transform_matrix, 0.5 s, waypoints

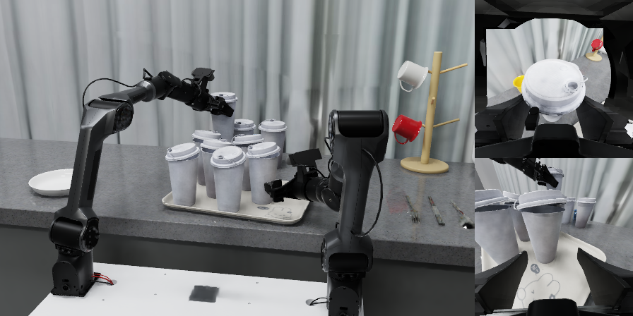R 282 -144 72, 75 63 -19, 64 -76 3, 89. L 538 74 207, 69 -57 -45, -63 -78 2, 76. Camera -910 -228 513, 94 16 -30, 17 -99 0
right matrix: 0.130 0.644 0.754 0.282 0.148 -0.765 0.627 -0.144 0.980 0.030 -0.195 0.072; gripper: 0.089
left matrix: 0.357 -0.631 0.689 0.538 -0.268 -0.775 -0.572 0.074 0.895 0.020 -0.445 0.207; gripper: 0.076

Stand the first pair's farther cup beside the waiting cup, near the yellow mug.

right matrix: 0.134 0.671 0.729 0.276 0.153 -0.741 0.654 -0.139 0.979 0.024 -0.201 0.067; gripper: 0.090
left matrix: 0.321 -0.647 0.691 0.604 -0.293 -0.762 -0.577 0.135 0.901 -0.018 -0.434 0.148; gripper: 0.073
